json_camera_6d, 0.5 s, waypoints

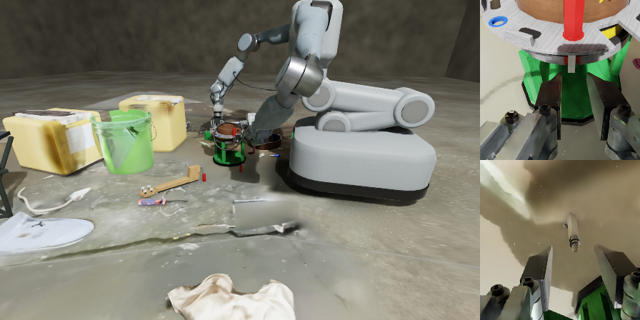R -155 -170 1674, -3 99 16, 100 4 -7, 37. L -14 -108 1316, -34 6 94, 93 -12 35, 20. Camera 603, 0 -92 -40
{"right": {"position": [-0.155, -0.170, 1.674], "rotation": [0.072, -0.153, 0.986, 0.997, 0.037, -0.067], "gripper": 0.037}, "left": {"position": [-0.014, -0.108, 1.316], "rotation": [-0.133, -0.991, 0.019, 0.931, -0.118, 0.345], "gripper": 0.020}}

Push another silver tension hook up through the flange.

{"right": {"position": [-0.154, -0.136, 1.678], "rotation": [0.074, -0.144, 0.987, 0.997, 0.028, -0.070], "gripper": 0.032}, "left": {"position": [-0.014, -0.109, 1.316], "rotation": [-0.133, -0.991, 0.019, 0.931, -0.118, 0.345], "gripper": 0.022}}
